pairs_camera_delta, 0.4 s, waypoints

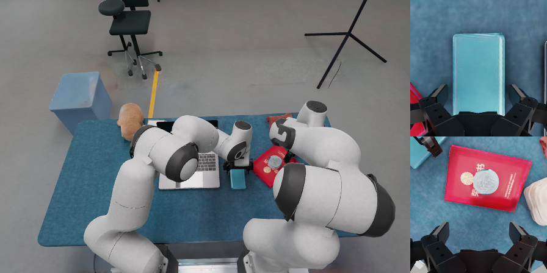R 390 83 1113, 3 57 82, 65 -64 42, 85. L 165 187 1262, 2 72 70, -100 1 2, 85. Camera 1164, -2 -57 -82

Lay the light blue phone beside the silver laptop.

R: position x=+0 y=+0 z=+0 grip=+1 | L: position x=-1 y=-13 z=-18
